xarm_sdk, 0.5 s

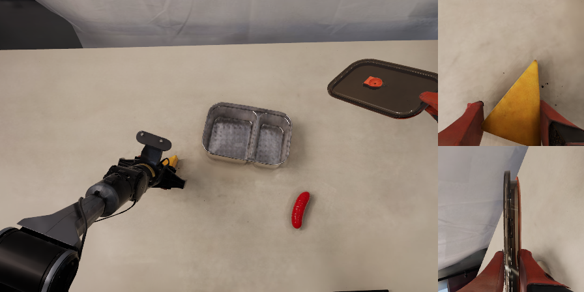R 406 -418 243, 75 43 -51, -39 -33 -86, 14. L 351 155 31, 42 -16 -89, -37 -93 -1, 45. Camera 62 22 865, 38 -1 -92, -3 -100 0
right.set_servo_cartesian([406.1, -418.1, 243.0, -120.5, -4.4, -57.7])
right.set_gripper_position(119)
left.set_servo_cartesian([351.2, 155.1, 31.2, -179.6, -26.5, -21.7])
left.set_gripper_position(383)

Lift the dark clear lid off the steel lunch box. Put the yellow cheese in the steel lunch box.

right.set_servo_cartesian([406.0, -418.0, 242.8, -120.5, -4.4, -57.7])
right.set_gripper_position(64)
left.set_servo_cartesian([370.0, 112.5, 117.1, -179.9, -27.1, -17.8])
left.set_gripper_position(321)
